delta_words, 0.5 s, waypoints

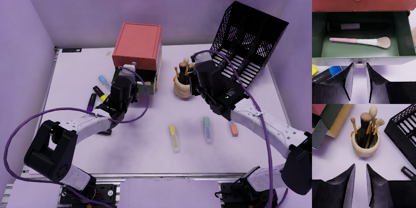R 123 722 550, -22 44 87, 97 -2 26, 19. L -124 809 583, 14 38 92, 99 0 -15, 21. Camera 942, -2 85 53, 100 3 0

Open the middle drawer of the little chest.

R right 0 open 1 L left 18 down 6 near 84 tipnear 1 ccw 2 tipleft 1 close 21
